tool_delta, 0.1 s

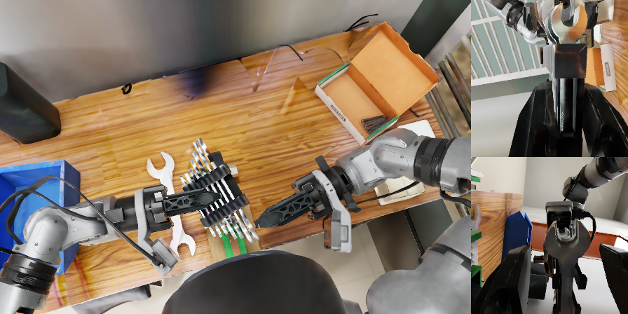R 40 545 84, -89 4 -46, 3 -99 -15, 53. L -32 536 117, 98 2 21, -6 98 17, 19. Camera 698, 0 95 31, 100 0 0

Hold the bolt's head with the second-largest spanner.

R499504507499500498501 L500500500500500500481
